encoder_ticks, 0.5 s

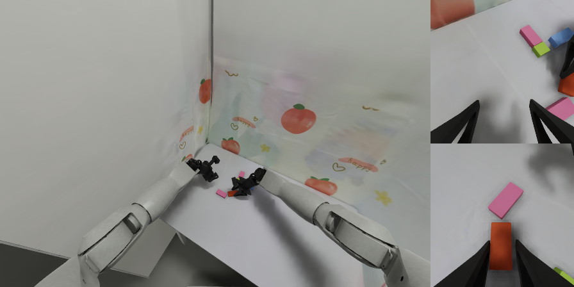R joints -40 -27 68 52 -9 6 57, 590 -70 20, -9 64 -77, 99 14 0, 37. L joints 34 23 -51 -60 15 25 35, 687 57 73, 33 -56 -76, -85 -52 1, 71. Torso joints -170. Base. Camera 156 61 874, 70 -1 -71, 1 -100 3
1588,1746,2827,2641,1951,2114,2695,37,2437,2315,1468,1369,2222,2332,2447,71,-170,0,0,2048

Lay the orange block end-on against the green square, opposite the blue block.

1587,1748,2827,2637,1951,2118,2697,19,2486,2331,1383,1399,2168,2186,2611,73,-170,0,0,2048
